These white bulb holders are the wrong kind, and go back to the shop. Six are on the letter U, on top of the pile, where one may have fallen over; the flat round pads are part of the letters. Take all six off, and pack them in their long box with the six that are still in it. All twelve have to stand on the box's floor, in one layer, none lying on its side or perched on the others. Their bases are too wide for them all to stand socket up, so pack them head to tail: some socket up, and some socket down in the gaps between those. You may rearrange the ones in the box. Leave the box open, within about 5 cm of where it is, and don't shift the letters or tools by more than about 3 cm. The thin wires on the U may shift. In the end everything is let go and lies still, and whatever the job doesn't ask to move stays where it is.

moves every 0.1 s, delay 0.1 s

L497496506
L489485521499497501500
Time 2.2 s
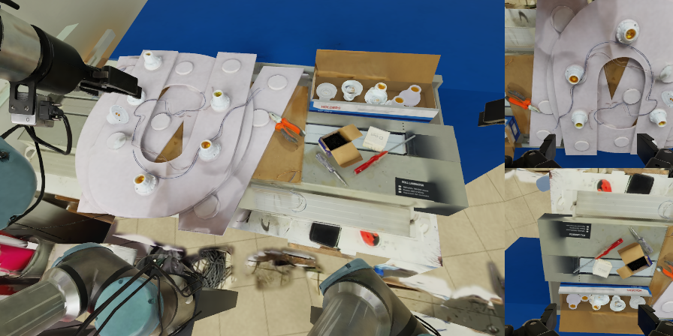C562 R595586312508588547401500515088 L428583339510588547402501518088

L475472545498493501500
L456460571497489502500
L433456595496485502500
L441466580496488501500
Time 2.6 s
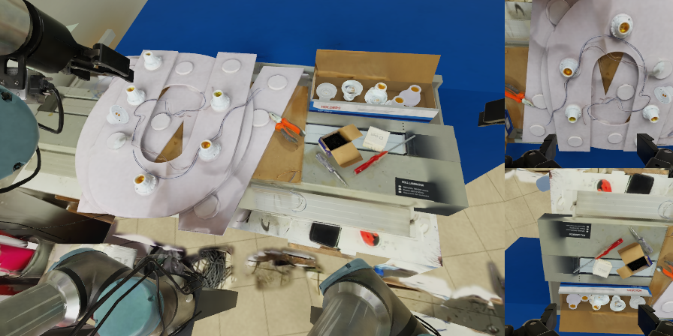C562 R595586312508588547401500515088 L422576350506588546401500511088

L423471589496487501500
L409480588496487500500
L424486569497490500500
L420492564498490500500
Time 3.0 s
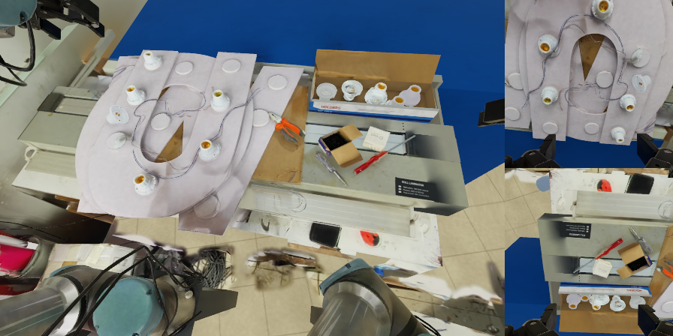C562 R595586312508588547401500515088 L404569372500590544400500501088

L433497549498492500500
L451499534499495500500
L468500521499497500500
L482500512
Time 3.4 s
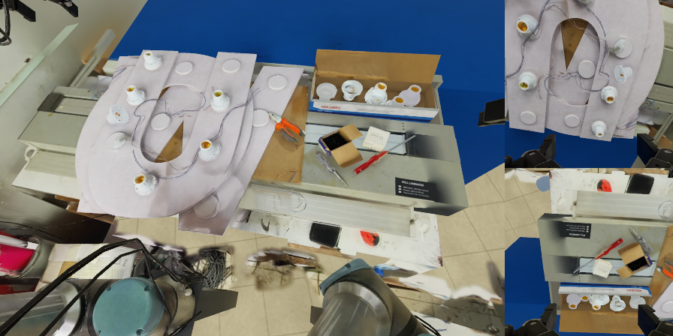C562 R595586312508588547401500515088 L389569382498591542400500495088

L491500506
L496500503
L498500501
hold
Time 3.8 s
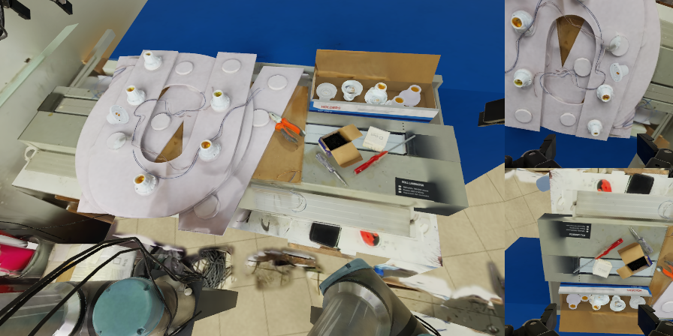C562 R595586312508588547401500515088 L387569384497591542400500494088

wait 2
R499500502
R497501508499498501500
R492502518497495502500
R486503531495492503500
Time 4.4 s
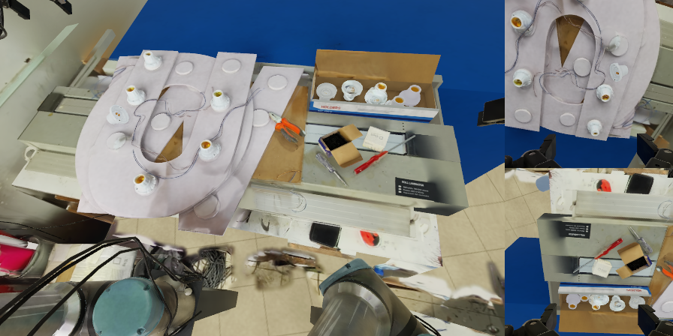C562 R594586313507588547401500514088 L387569384497591542400500494088

R477506545493488504500
R467510560492485505500
R453517574490482505500
R437525586488479504500
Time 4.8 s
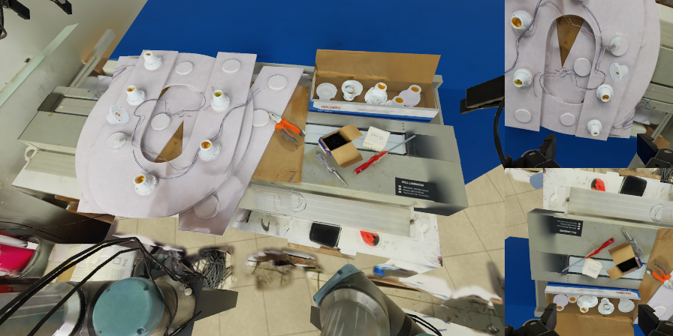C562 R589587324499591542400497504088 L387569384497591542400500494088

R417534595486477503500
R430530575489482502500
R412538578488481501500
R393548578487479499500
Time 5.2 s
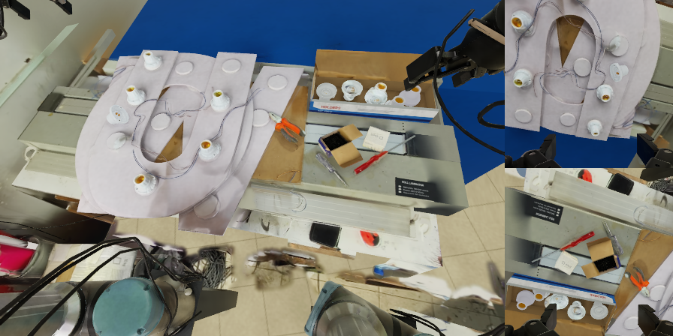C562 R572595345490594531401493487088 L387569384497591542400500494088

R410541561490483499500
R386552562489481498500
R413541543492486498500
R387553543491483496500
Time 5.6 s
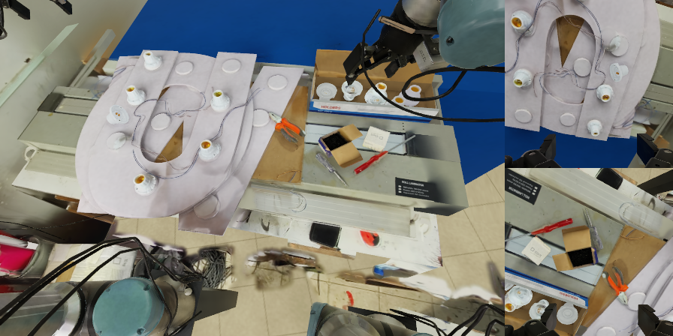C562 R548605360487597520404492473088 L387569384497591542400500494088

R412542531493487497500
R383556530492484495500
R408544520494488496500
R380559516493485495500
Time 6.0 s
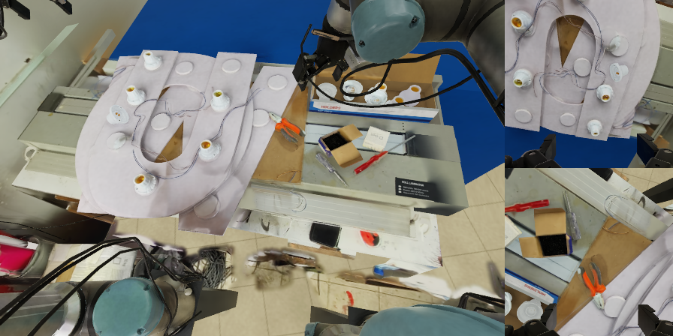C562 R524617368488598512408493462088 L387569384497591542400500494088

R407546510495489496500
R382561503494486494500
R409547500496489495500
R388560491495487494500
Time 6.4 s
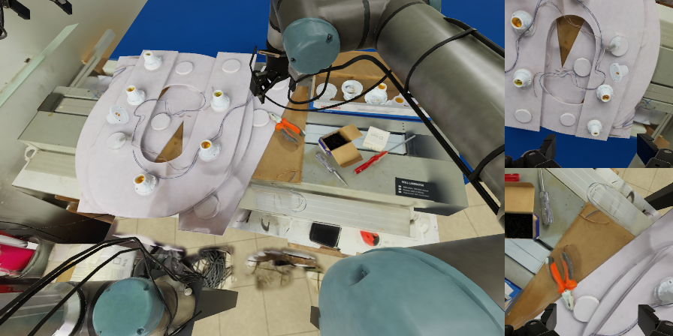C562 R498630371491599506412495453088 L387569384497591542400500494088

R376568482495485493500
R399556483496488494500
R394561475497487494500
R401558470497488494500
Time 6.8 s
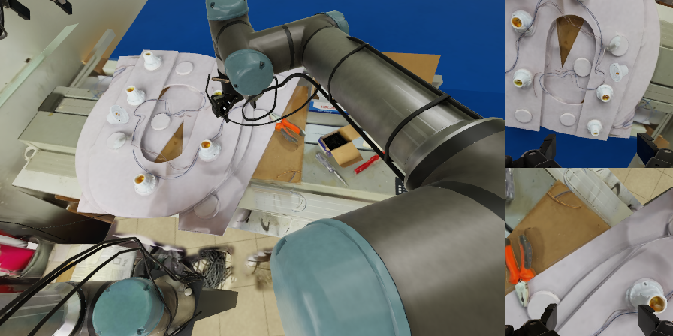C562 R473644367495600502417497444088 L387569384497591542400500494088

R410555469498489495500
R428544473498492496500
R451531481499494497500
R471519488500497498500
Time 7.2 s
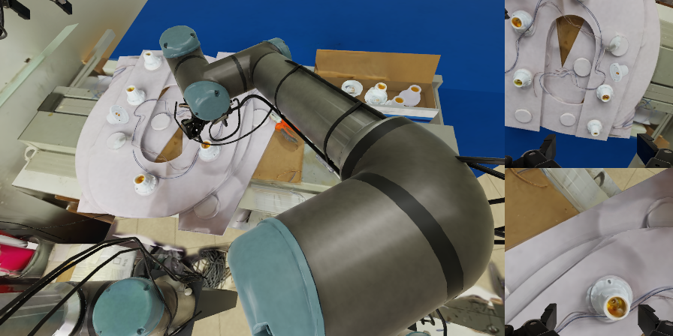C562 R453656360499600500422499437088 L387569384497591542400500494088

R484510494
R492505497
R496503499
R498501500
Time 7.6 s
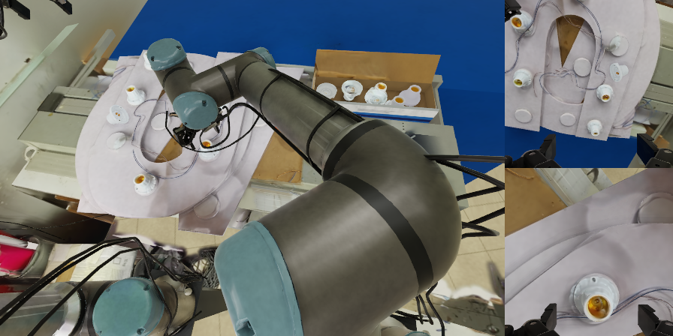C562 R449658359500600500423500436088 L387569384497591542400500494088

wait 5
R500503500
R500507501
R499512501499500500494
R498516501499500500494
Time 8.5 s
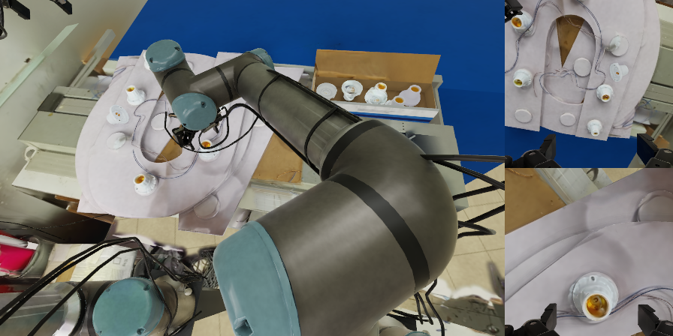C562 R448659359500600500423500436088 L387569384497591542400500494088

R498520501499500500490
R498521502500500500490
R498522502500500500489
R498522502500500500493
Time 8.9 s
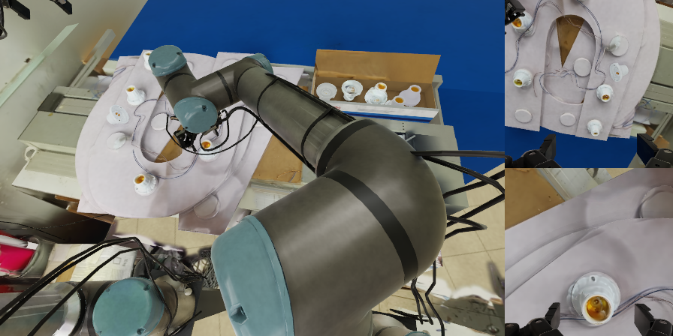C562 R448663360500600500423500436080 L387569384497591542400500494088

R498517501500500500494
R498515500500500500494
R498514500
R499512500
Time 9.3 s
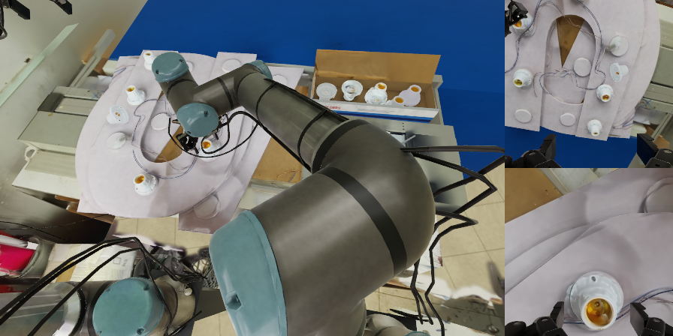C562 R447667360500600500423500436075 L387569384497591542400500494088

R499511500
R500507500499500500460
R500504499499500500460
R500502499499500500460
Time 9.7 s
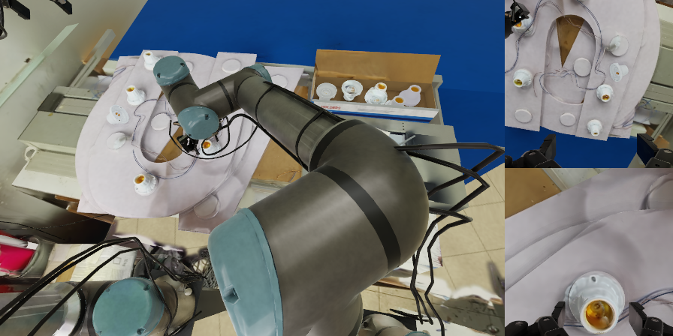C562 R447669360500600500423500436072 L387569384497591542400500494088

R500501499500500500460
R500500499500500500460
R500500500500500500460
R500500500500500500460
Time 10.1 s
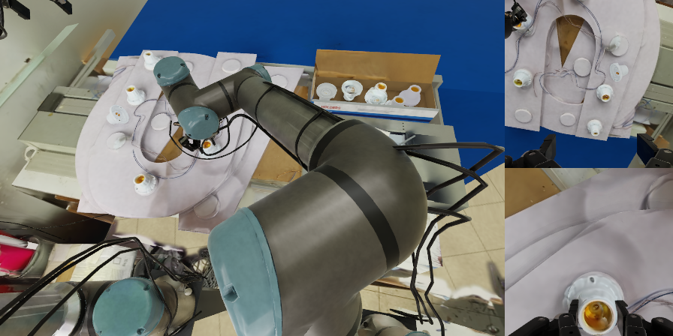C562 R447669360500600500423500436043 L387569384497591542400500494088

R500500499500500500460
R500497499500500500460
R500493499
R500487499
R500482499
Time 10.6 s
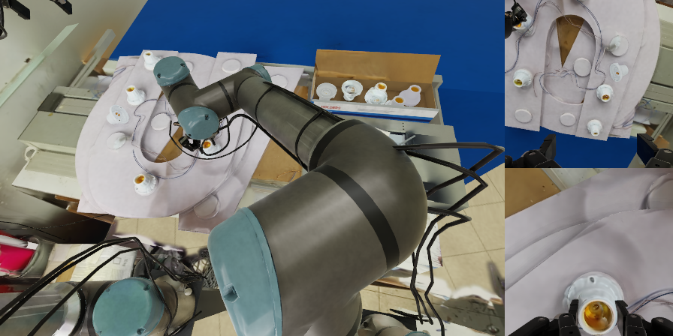C562 R447669360500600500423500436043 L387569384497591542400500494088

R500477500
R500475501
R500480501
R500485501
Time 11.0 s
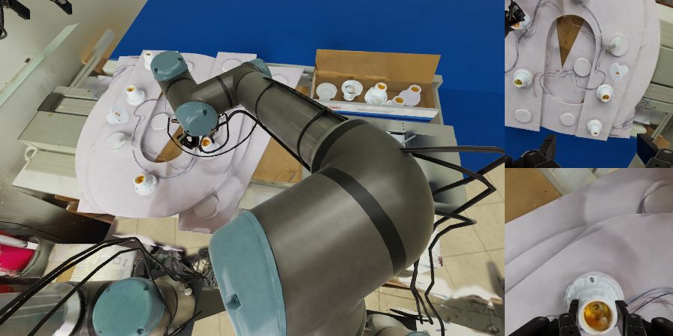C562 R447664360500600500423500436043 L387569384497591542400500494088

R500490501
R500493501
R500496501
R500498500
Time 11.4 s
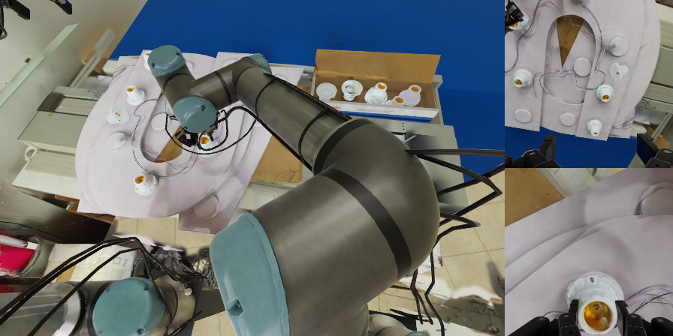C562 R447662360500600500423500436043 L387569384497591542400500494088

hold
hold
hold
hold
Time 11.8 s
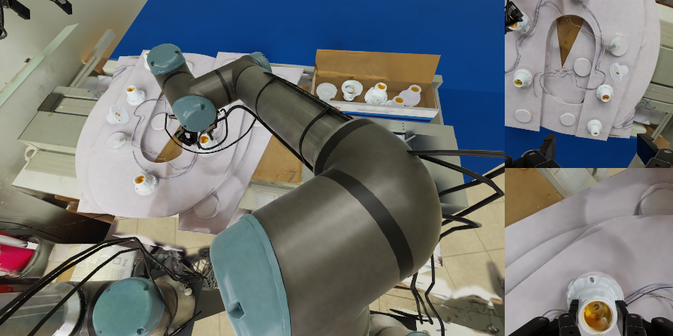C562 R447662360500600500423500436043 L387569384497591542400500494088

hold
R506501507
R524499526500499500490
R552496554500498500490
R587493583500496500490
R578495573499497500490
R607493589499496500490
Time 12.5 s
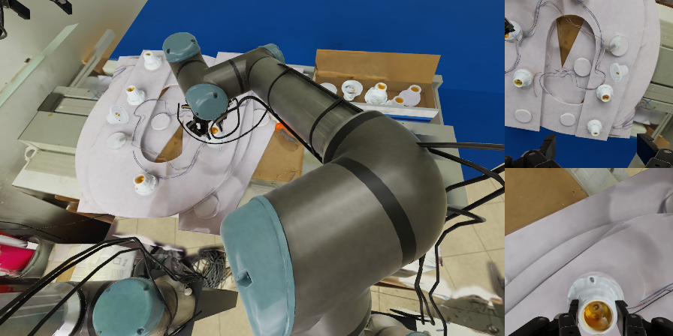C562 R460660374500600500424500435043 L387569384497591542400500494088

R584495566499497500490
R615493580499496500490
R591495560
R624493572500496500490
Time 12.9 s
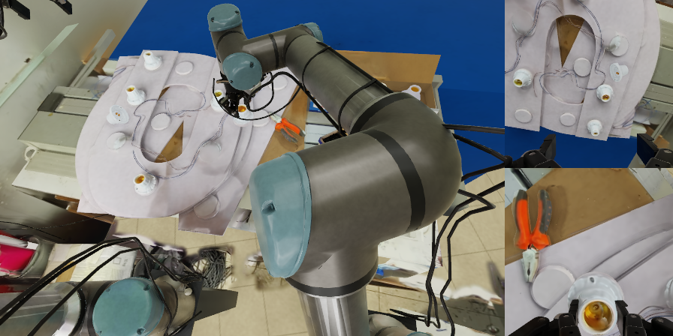C562 R484658392500600500426500432043 L387569384497591542400500494088

R597495553
R628493560500497500490
R600495544
R624494547499497500490
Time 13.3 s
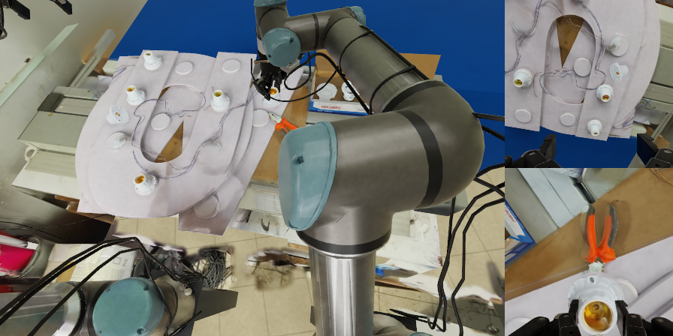C562 R510657406500600500428500430043 L387569384497591542400500494088

R595496534
R611495534499497500490
R610495529500497500490
R597496523
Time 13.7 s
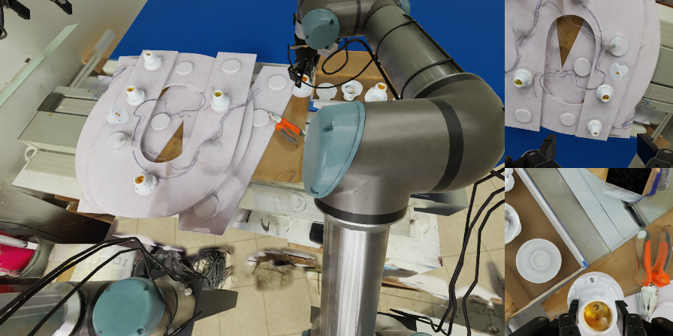C562 R536655415500600500430500429043 L387569384497591542400500494088

R571498515
R544499508
R523500504
R511501502
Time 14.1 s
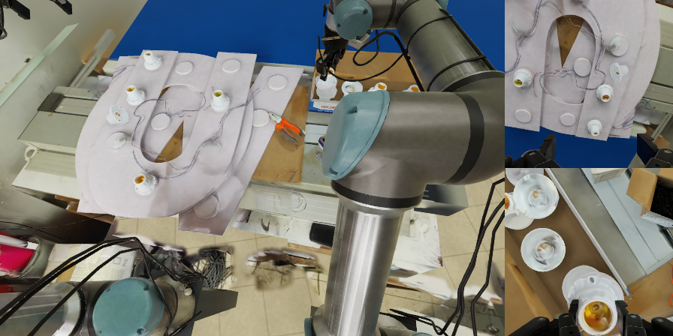C562 R552654419500600500431500428043 L387569384497591542400500494088

R505501501
R502502501
hold
hold
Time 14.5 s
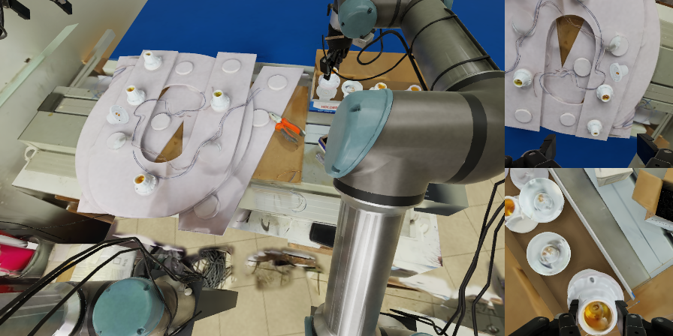C562 R554654419500600500431500428043 L387569384497591542400500494088

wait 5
R499503500
R499507500
R499512500
R499517499
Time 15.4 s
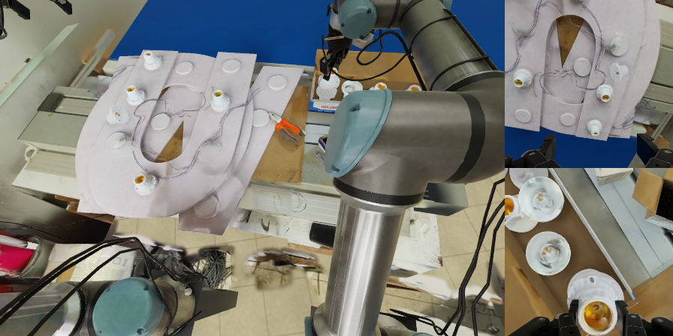C562 R554655419500600500431500428043 L387569384497591542400500494088

R499521499
R500523499
R500524500
R500524500
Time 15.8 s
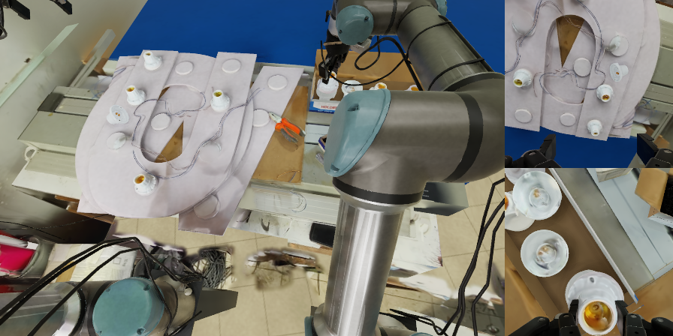C562 R553660419500600500431500428043 L387569384497591542400500494088

R500524500
R500525500
R500525500
R500525500
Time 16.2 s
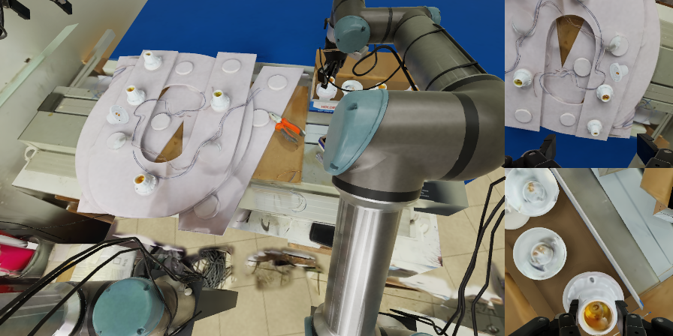C562 R553666419500600500431500428043 L387569384497591542400500494088

R500525500
R500528498
R500531498
R500534497
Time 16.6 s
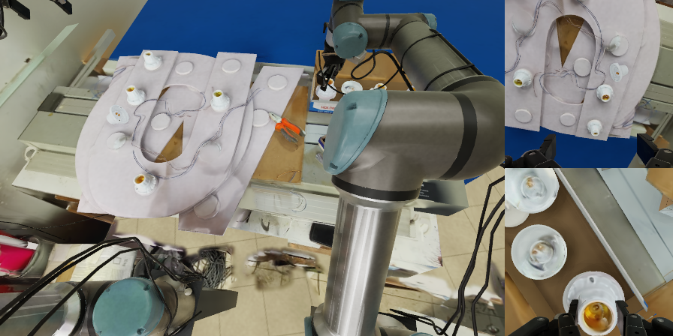C562 R553668420500600502431501428044 L387569384497591542400500494088

R500536497
R499540497
R497538495498500500460
R494532493498500500460
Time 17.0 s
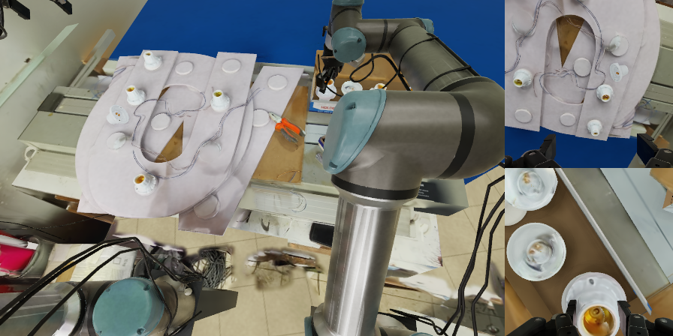C562 R553671420500600502431501428049 L387569384497591542400500494088

R492530492497500500460
R490530491498500500460
R489530491
R488529490
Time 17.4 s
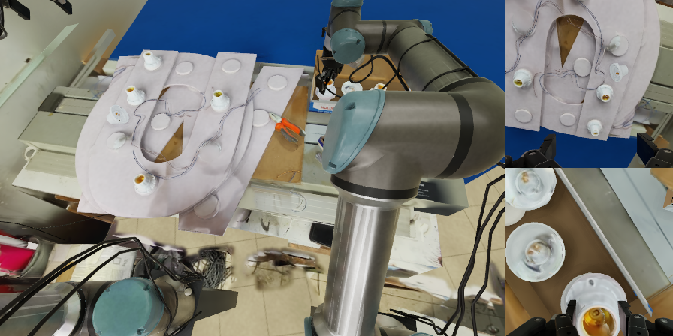C562 R553671420501600502431502428049 L387569384497591542400500494088

R500500500500500500490
R500500500
R501499500
R501498500
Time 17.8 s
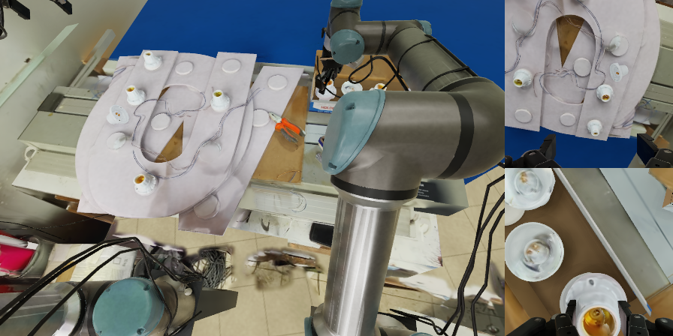C562 R553671420501600502431502428049 L387569384497591542400500494088

R505497502
R505495502
R505493502
R504490501499500500490
R503488501
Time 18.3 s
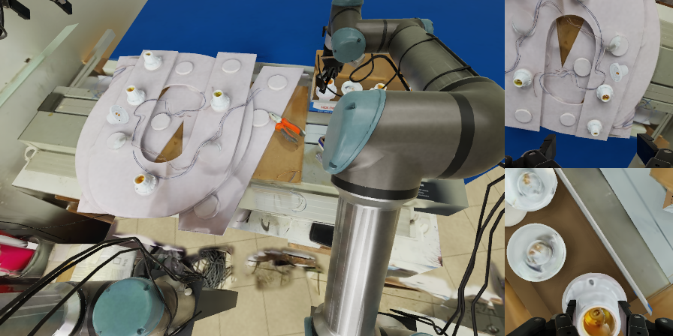C562 R553670420500600502431502428049 L387569384497591542400500494088

R502484500
R502482500498500500490
R502480500
R502478500
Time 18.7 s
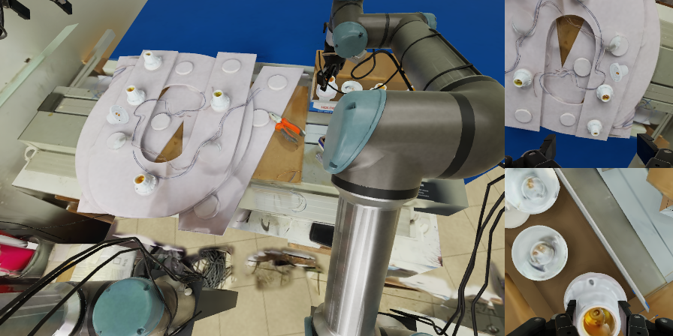C562 R554666420500600500431500428049 L387569384497591542400500494088

R502477500
R502477500499500501490
R501481500
R501485500
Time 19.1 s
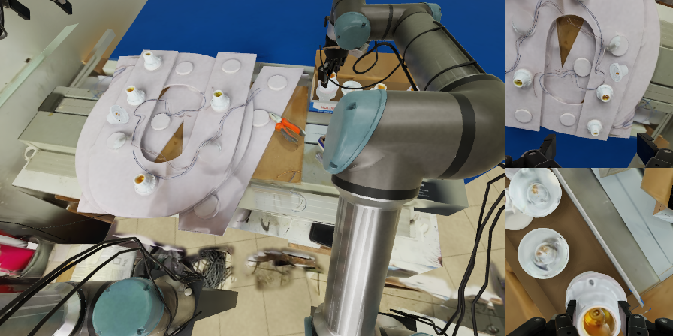C562 R554662420500600499431499428049 L387569384497591542400500494088

R501490500
R501493501
R501495501
R501496501
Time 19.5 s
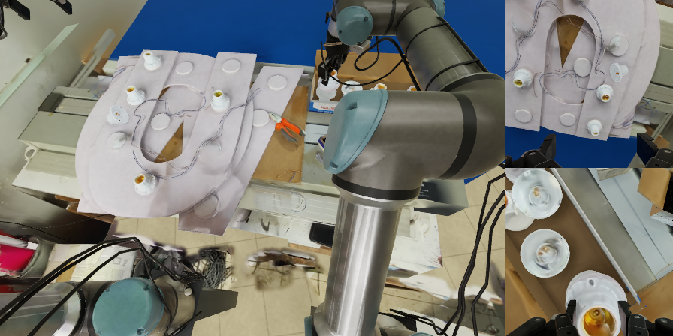C562 R554660420499600499431499428049 L387569384497591542400500494088

R501497500
R501498500
hold
hold
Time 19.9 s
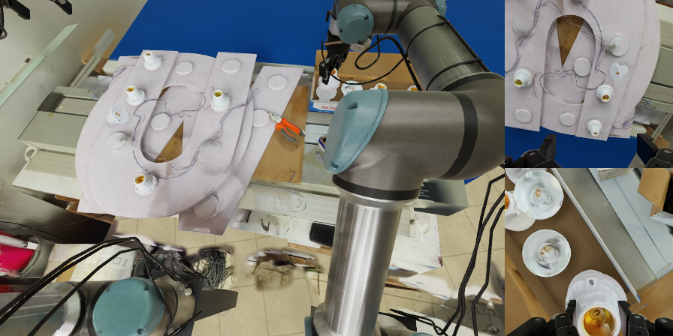C562 R554659420499600499431499428049 L387569384497591542400500494088

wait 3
R496501497
R485501488500502500490
R469502475500505499490
R450503457500508499490
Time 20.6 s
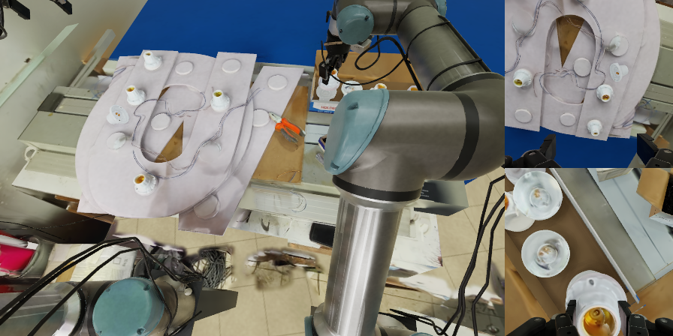C562 R552660419499600499430499429049 L387569384497591542400500494088

R433505437500511499490
R422507418500514500490
R416510400500516500490
R434509418500512500490
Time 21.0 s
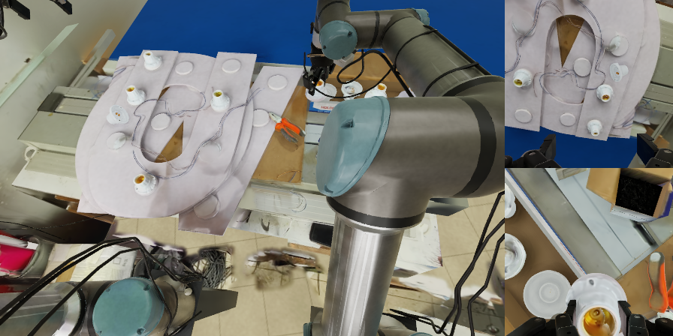C562 R536661403500600499424499436049 L387569384497591542400500494088

R436512408500513500490
R440514402501513500490
R442517393501514500490
R447518391501513500490
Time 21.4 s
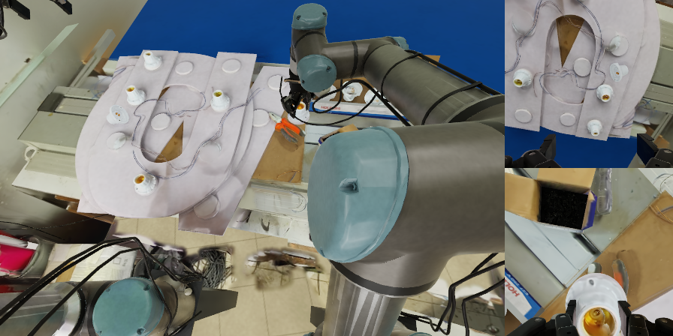C562 R521664381500600499417499444049 L387569384497591542400500494088

R456517401500512500490
R468514422500509500490
R480510448500506500490
R489506469500504500490
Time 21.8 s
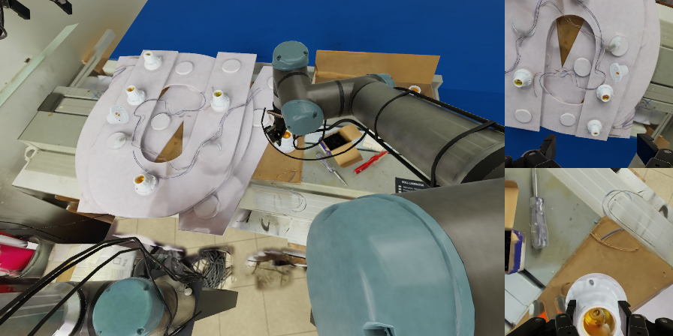C562 R511667359500600500412500452049 L387569384497591542400500494088

R494503484
R497502493
R498501497
hold
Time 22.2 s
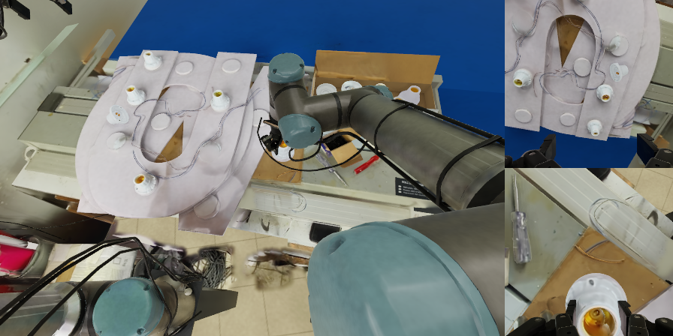C562 R510668355500600500411500454049 L387569384497591542400500494088

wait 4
R500503501
R501506501
R501511501
R501516500
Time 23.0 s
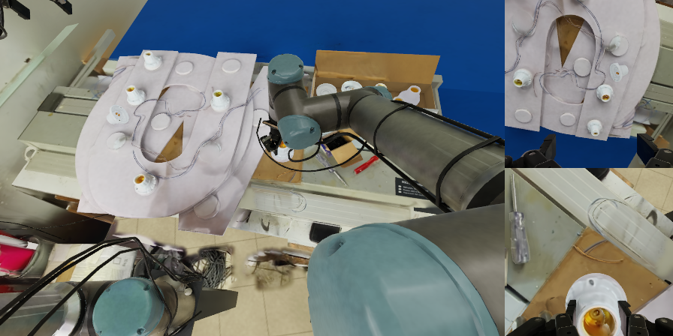C562 R509669355500600500411500454049 L387569384497591542400500494088

R501520499
R501522499
R501523499
R501523500
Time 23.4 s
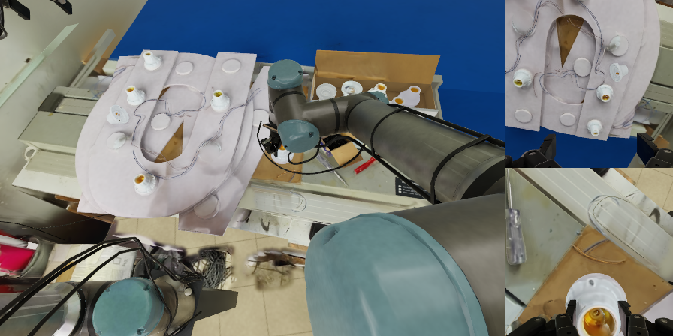C562 R509673355500600500411500454048 L387569384497591542400500494088

R501521500
R500520500
R501517500
R501516500
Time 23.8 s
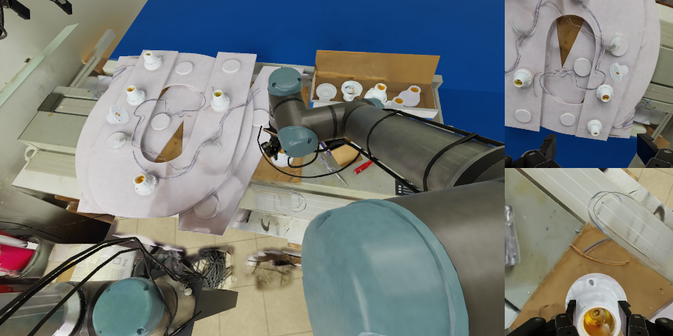C562 R509678355500600500411500454048 L387569384497591542400500494088

R501514499
R501513499
R501511499
R500509500
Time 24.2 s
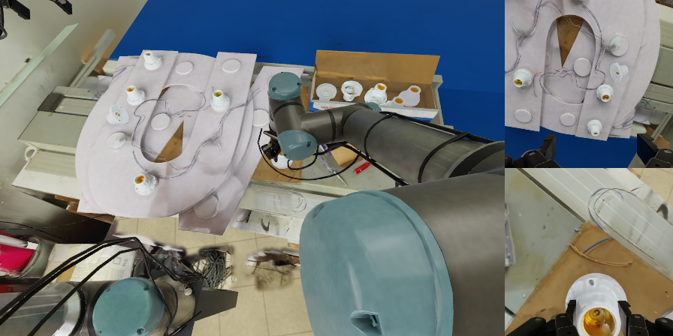C562 R509681355500600500411500454048 L387569384497591542400500494088

R500507500500500500516
R500505500500500500516
R501504500500500500516
R501503499499500500516
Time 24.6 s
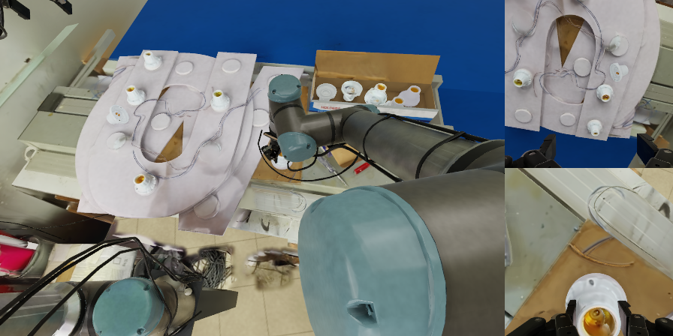C562 R509682355500600500411500454048 L387569384497591542400500494088

R501503499499500500516
R501502499
R501498499499500500505
R500493500500500500505
